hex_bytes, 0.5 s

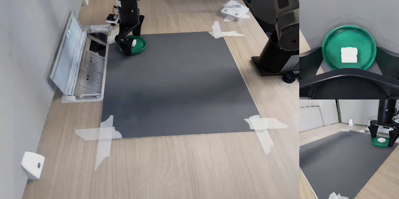R -67 415 546, 2 100 0, -25 0 -97, 91. Camera 430, -2 80 60, 100 2 0

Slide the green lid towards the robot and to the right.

AFD4CF7EC7F48029F332E
